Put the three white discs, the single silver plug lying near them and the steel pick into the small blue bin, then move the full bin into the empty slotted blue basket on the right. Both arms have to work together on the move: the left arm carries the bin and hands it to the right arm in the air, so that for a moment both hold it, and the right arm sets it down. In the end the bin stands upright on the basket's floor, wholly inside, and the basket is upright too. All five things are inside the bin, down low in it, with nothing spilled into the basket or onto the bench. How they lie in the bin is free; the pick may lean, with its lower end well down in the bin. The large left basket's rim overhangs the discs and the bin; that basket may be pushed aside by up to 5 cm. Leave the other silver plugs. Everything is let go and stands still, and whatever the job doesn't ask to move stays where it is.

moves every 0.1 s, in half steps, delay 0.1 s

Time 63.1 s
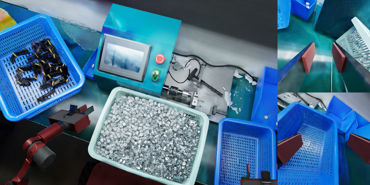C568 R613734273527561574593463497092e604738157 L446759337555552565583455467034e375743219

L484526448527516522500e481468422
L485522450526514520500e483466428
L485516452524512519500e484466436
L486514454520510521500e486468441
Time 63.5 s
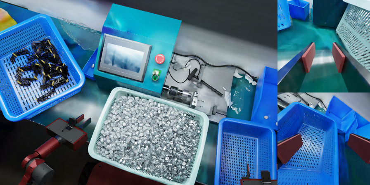C568 R613734273527561574593463497092e604738157 L442764327554547569584477450034e371736203

L488510460519510517500e489470451
L488508466515510514500e492472458
L490506472512506511500e493478468
L495502479509504507500e494484477
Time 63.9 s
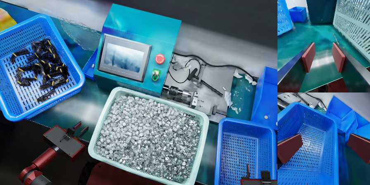C568 R613734273527561574593463497092e604738157 L439766318554544572581496442034e369730193

L498502488506504504500e496490489
L501500496e498496494
hold
hold
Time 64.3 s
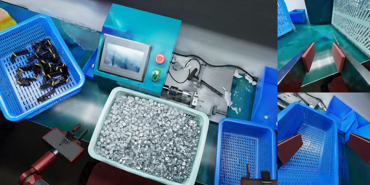C568 R613734273527561574593463497092e604738157 L439767317554543572581499441034e368728191

hold
hold
L499500498501500502540
L500500500501500502540
L500500500500500500532
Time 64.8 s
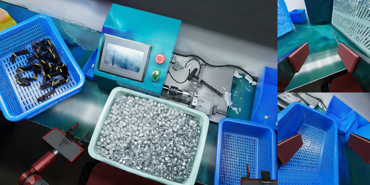C568 R613734273527561574593463497092e604738157 L439767317554543572581499441066e369728191

L500500500500500500517
hold
hold
hold
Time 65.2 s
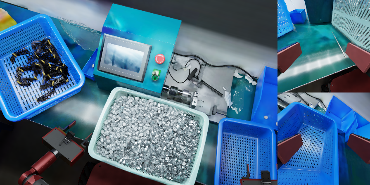C568 R613734273527561574593463497092e604738157 L439767317554543572581499441091e369729191

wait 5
L515506512e509512514
L544516533e527532541
L552516539e531534546
L527504522e516518526
L506498504
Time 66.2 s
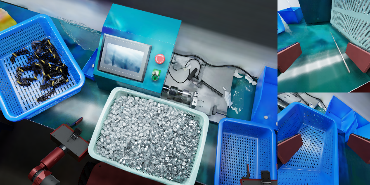C568 R613734273527561574593463497092e604738157 L446769322554543572580500441091e373733196

L500500500
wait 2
L503506503
L506512506
L505512507
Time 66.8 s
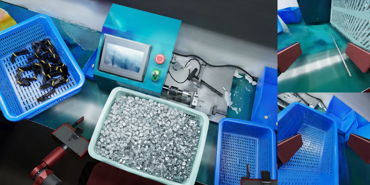C568 R613734273527561574593463497092e604738157 L447771322554544572580500440091e373734198

L504506505
L504506505
L502504506
L501504504
